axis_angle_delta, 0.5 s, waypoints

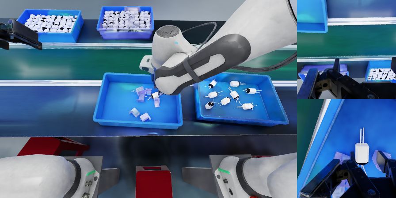R 393 -14 66, 1 0 -100, -90 -43 -1, 42. L 344 399 387, 44 2 -90, -1 100 2, 88. Camera 35 52 655, 46 -2 -89, -1 -100 2

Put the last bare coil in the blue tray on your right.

right position: 0.0 0.4 -1.0; rotation: 0.46 0.83 -0.30 0.7; gripper: 4.2
left gripper: 8.8
